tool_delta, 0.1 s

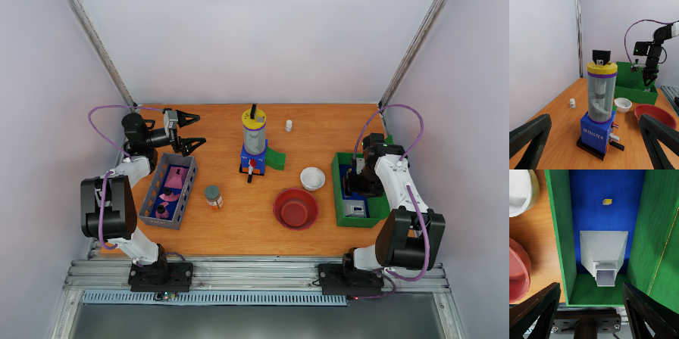R 326 834 392, 0 100 1, 100 0 -6, 61. L -186 683 551, 96 0 28, 28 -1 -96, 91. Camera 966, -1 86 51, 100 1 0

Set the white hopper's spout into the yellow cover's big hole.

R486517530499502499501 L500500500500500500501
